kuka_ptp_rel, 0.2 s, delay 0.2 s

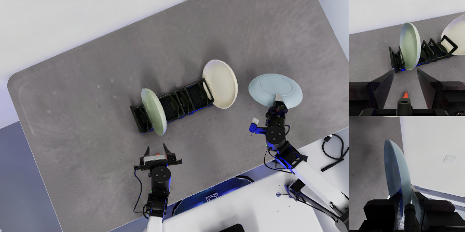R joints 20 66 37 8 47 -77, 357 -321 218, 82 -49 -28, 28 -8 96, 9. L joints -29 75 49 -9 -13 -6, 362 143 173, 79 -18 -59, -26 -96 -5, 51. Camera 321 71 1393, 10 -3 -99, -38 -92 -1

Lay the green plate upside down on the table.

R: PTP_REL {A1 -1.47, A2 1.54, A3 -1.27, A4 3.40, A5 -1.43, A6 -0.55}
R: GRIP(0.0)
L: PTP_REL {A1 -0.10, A2 2.49, A3 3.74, A4 -2.46, A5 0.62, A6 0.02}
L: GRIP(49.6)
